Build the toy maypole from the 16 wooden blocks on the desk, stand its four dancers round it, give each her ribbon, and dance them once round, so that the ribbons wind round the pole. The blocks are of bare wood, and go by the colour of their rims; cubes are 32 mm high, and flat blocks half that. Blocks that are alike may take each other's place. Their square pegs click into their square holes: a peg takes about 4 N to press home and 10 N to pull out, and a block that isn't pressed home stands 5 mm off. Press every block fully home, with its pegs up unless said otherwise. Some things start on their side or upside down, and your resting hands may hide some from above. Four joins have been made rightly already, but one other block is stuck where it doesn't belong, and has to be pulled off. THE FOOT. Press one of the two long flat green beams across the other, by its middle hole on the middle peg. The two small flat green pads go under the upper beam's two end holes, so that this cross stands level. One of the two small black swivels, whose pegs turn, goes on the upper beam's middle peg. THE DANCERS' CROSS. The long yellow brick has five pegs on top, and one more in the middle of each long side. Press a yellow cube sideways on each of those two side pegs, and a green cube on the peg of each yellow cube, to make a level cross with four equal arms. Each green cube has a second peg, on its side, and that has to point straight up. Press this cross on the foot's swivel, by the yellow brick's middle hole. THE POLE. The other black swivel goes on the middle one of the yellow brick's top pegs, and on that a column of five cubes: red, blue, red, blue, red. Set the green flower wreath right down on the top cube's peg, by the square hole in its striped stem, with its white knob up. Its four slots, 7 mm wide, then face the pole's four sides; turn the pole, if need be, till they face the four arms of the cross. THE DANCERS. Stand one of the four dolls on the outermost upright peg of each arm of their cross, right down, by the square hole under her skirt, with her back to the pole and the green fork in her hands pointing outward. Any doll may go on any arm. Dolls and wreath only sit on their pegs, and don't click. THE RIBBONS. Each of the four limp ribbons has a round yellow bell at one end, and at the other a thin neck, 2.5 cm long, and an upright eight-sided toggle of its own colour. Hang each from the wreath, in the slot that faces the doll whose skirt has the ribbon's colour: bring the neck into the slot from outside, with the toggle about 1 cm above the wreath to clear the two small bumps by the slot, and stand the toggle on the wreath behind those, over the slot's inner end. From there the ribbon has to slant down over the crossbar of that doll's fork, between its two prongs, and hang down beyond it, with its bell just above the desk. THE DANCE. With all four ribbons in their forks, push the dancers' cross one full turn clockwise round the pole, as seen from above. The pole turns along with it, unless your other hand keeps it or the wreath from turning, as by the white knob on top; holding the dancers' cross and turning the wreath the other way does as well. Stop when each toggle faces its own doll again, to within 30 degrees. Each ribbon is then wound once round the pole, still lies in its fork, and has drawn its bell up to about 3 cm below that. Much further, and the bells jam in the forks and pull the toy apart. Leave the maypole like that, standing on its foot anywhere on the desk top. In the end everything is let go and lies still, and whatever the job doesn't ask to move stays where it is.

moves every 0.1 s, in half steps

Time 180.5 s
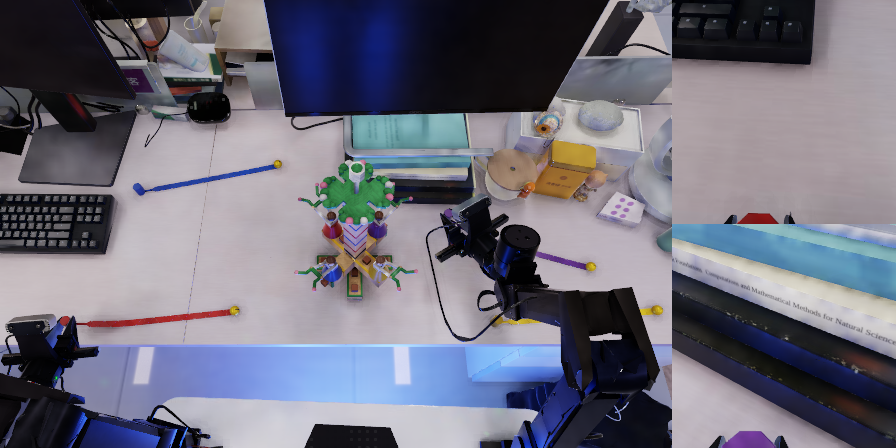C565 R546720358452533581586499551018 L361724304492543590600503507018

R500394504498488499490 L587418493500522496490
R499384502496486500490 L601410494501524494490
R500380500496484500490 L607404496501526494490
R500376496496482500490 L614396500501528494490
